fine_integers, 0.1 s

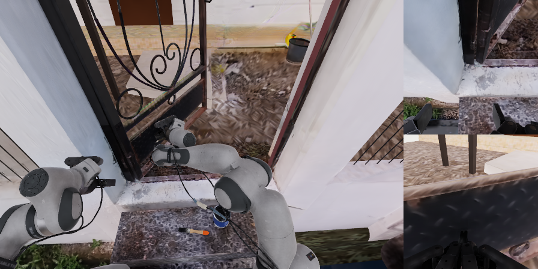R 737 164 336, 71 52 -48, 58 -81 -1, 0. L 351 365 404, 49 0 -87, 0 -100 0, 89. Camera -83 -32 1122, 70 -5 -71, -6 -100 0
73662,16434,33611,-23381,-7505,-13891,14,35065,36493,40408,30347,-27,7971,8920

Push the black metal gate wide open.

74805,17436,33433,-23316,-7408,-13943,4,35066,36493,40410,30346,-26,7971,8920
